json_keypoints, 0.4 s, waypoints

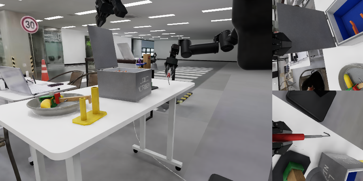R 440 -190 95, -13 59 -80, 89 43 17, 18. L 612 255 382, 71 -13 -69, 20 98 2, 0. Camera -48 826 240, 59 -78 -23, -80 -60 0
{"right": {"points": [455.1, -260.9, 190.1, 422.5, -198.2, 91.3, 456.5, -181.8, 97.9]}, "left": {"points": [526.4, 270.6, 465.1, 613.9, 265.0, 382.6, 609.9, 245.4, 382.1]}}

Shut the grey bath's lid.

{"right": {"points": [466.6, -289.2, 114.1, 432.6, -207.9, 31.7, 455.9, -201.7, 31.7]}, "left": {"points": [613.0, 236.9, 485.3, 699.7, 263.6, 406.1, 703.4, 243.9, 406.1]}}
